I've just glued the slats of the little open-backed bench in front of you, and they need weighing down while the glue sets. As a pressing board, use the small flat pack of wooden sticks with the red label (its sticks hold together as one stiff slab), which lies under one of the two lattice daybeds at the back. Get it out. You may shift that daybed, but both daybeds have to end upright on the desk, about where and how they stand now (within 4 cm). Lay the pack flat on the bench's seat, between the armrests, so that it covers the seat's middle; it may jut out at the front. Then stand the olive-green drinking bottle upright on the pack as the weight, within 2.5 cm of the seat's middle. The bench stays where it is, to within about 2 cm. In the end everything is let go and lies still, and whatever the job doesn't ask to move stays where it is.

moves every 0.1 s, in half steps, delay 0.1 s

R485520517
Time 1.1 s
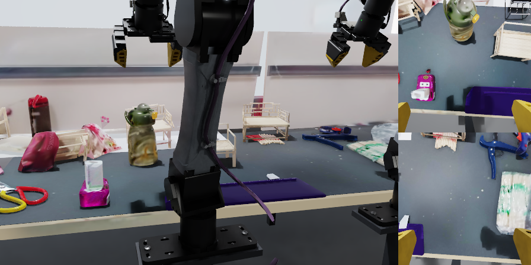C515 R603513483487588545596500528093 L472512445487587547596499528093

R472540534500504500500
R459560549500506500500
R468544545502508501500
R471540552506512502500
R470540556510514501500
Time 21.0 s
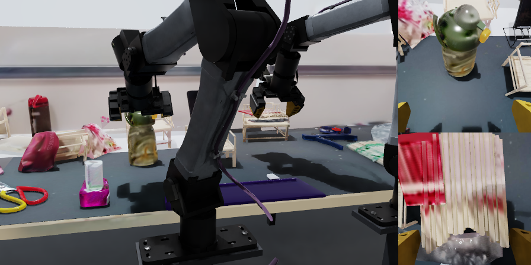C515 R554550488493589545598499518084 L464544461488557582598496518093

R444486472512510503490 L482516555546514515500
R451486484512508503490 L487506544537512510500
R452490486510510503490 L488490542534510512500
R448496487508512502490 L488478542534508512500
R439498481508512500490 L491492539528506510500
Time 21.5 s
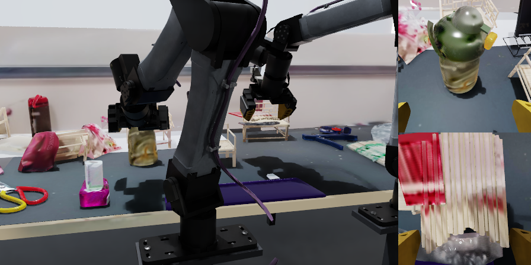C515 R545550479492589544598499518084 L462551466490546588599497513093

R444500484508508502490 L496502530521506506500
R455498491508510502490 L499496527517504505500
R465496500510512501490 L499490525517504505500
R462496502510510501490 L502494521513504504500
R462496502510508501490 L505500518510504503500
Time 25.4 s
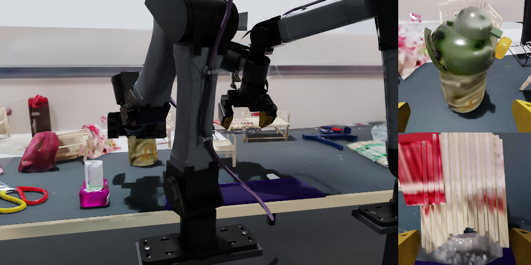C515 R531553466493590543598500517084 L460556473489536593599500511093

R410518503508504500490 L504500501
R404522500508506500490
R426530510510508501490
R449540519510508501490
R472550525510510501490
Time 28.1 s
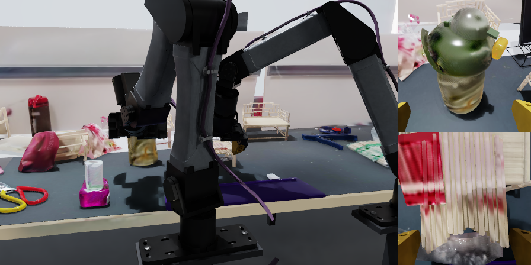C515 R513571465492589545598499518084 L461556473490535593599500510093

R499512510
R499512510
R499512510
R499512510
R499512510
R500510508
R503510505
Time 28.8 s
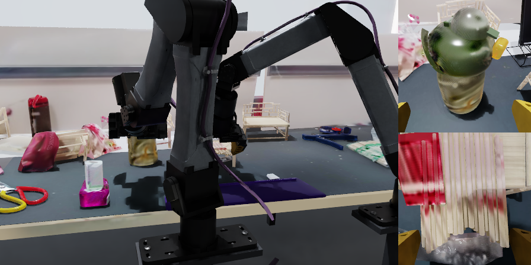C515 R513572466492588547599499517084 L461556473490535593599500510093

R504508501
R502506499
R503506497
R503506497
R503506497
R503506497
R503506497
R503506497497500497514 L497508524512500501500
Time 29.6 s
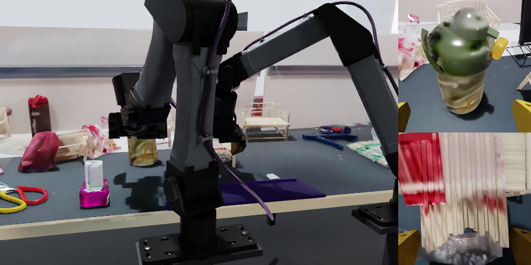C515 R512572467493588547599499517084 L461556473490535593599500510093

R503506497497500497510 L497518549522500502500
R506496479497500497509 L494522565525500501500
R507478460 L494506571526498503500
R507454438 L485476575526496510500
R513436418 L477458581526494511500
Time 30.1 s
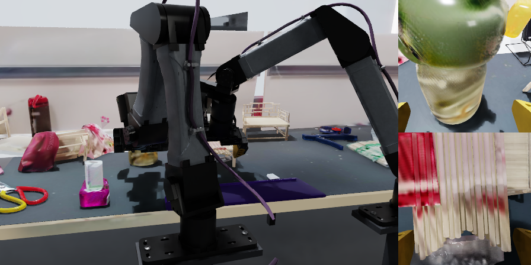C515 R513574466494589546599498515092 L462567481494532594600495508093

R512434429 L473452565521492512500
R528414439505498505500 L477460552516492509500
R543402450507500506500 L482470543510492507500
R566402473511496505500 L483476537507494504500
R579408491513492506500 L486478527505494504500
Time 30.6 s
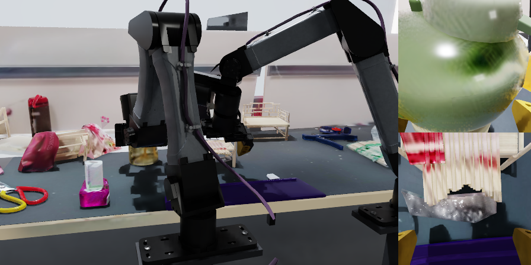C515 R515568456494589544599499517092 L461564490493525597600498508093

R588420511515490504500 L486482519505494504500
R585426522518486503500 L487486515503494503500
R581426536520486504500 L487486515503494503500
R576426538521484506500 L487486515503494503500
R572426539521482508500 L487486515503494503500
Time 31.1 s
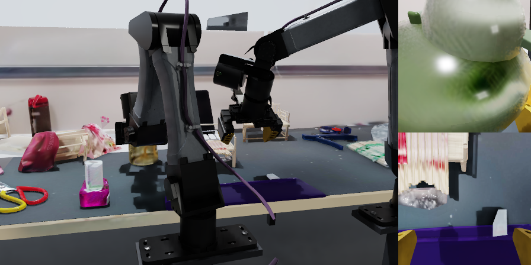C515 R533559457492588546598498520092 L460563491493524597600498508093

R570426539522482510500 L487486515503494503500
R569428536520480510500 L488488511503496503500
R567430534520480510500 L492496506
R564432531518478509500 L495500503
R557438527518478509500
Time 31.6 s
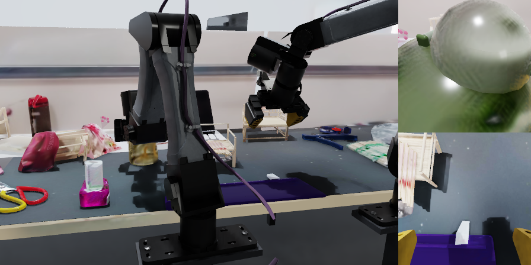C515 R550551465488584552597498525092 L459562493491522597600499509093

R537448517514480508500
R526454511514480508500
R520456510512480508500
R524458509512482510500
R521456508514484510500
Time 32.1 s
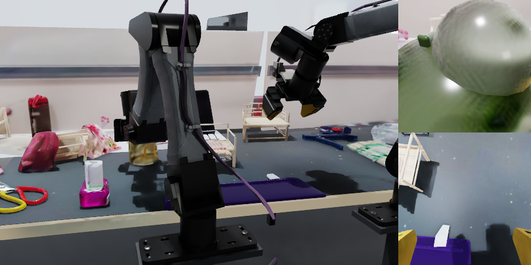C515 R560546469485582554595497531092 L459562493491522597600499509093

R513458506514486510500
R505462504512486510500
R503462505512488510500
R505462504511488512500
R505460504513488512500
